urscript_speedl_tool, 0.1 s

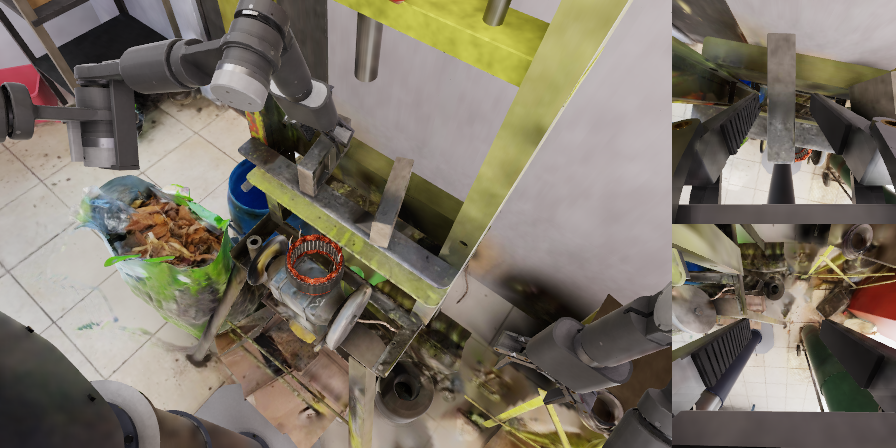R 293 679 124, -3 100 0, 78 3 -62, 74. L -16 575 521, 18 92 34, 89 0 -46, 56. Camera 1654, 0 86 51, 100 0 0

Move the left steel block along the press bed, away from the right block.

speedl(in_tool([0.000, 0.000, 0.000, 0.00, 0.00, 0.00]), a=5) # right
rq_move(2) # right
speedl(in_tool([-0.006, -0.006, 0.017, 0.00, 0.00, 0.00]), a=5) # left
rq_move(57) # left
